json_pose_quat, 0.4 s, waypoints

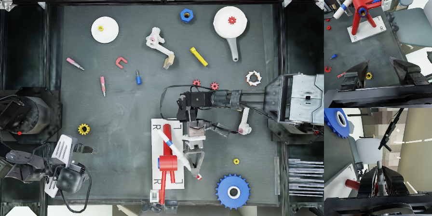R -171 -92 151, -99 -11 -2, -2 1 100, 14. L -144 213 167, -16 -55 -82, -96 28 0, 62. Camera -21 -3 832, 6 1 -100, 0 -100 -1
{"right": {"position": [-0.171, -0.092, 0.151], "rotation": [0.525, 0.528, -0.480, -0.464], "gripper": 0.014}, "left": {"position": [-0.144, 0.213, 0.167], "rotation": [0.241, 0.572, -0.763, 0.178], "gripper": 0.062}}

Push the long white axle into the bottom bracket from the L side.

{"right": {"position": [-0.171, -0.092, 0.150], "rotation": [0.524, 0.528, -0.481, -0.464], "gripper": 0.000}, "left": {"rotation": [0.241, 0.572, -0.764, 0.178]}}
